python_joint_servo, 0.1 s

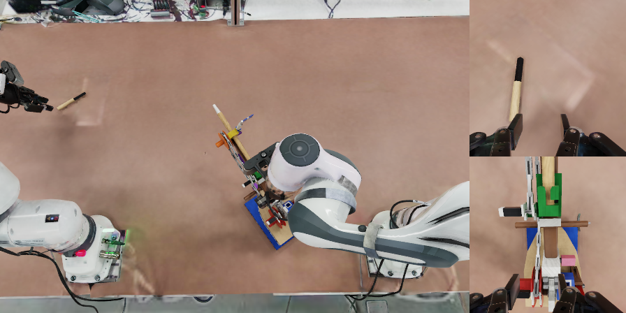R joints 26 -24 51 -143 25 126 26, 80 -95 224, -5 2 -100, 56 -83 -4, 47. L joints 2 20 33 -124 -50 125 118, 481 744 105, 19 -43 -88, -76 -63 14, 45. Camera -85 18 1042, 34 0 -94, -1 -100 -1
right.servo_j([0.451, -0.412, 0.882, -2.501, 0.435, 2.202, 0.453])
right.gripper.move(0.047)
left.servo_j([0.037, 0.351, 0.572, -2.164, -0.866, 2.174, 2.056])
left.gripper.move(0.045)

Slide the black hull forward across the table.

right.servo_j([0.445, -0.446, 0.885, -2.525, 0.412, 2.208, 0.448])
right.gripper.move(0.046)
left.servo_j([0.085, 0.414, 0.548, -2.131, -0.950, 2.231, 2.189])
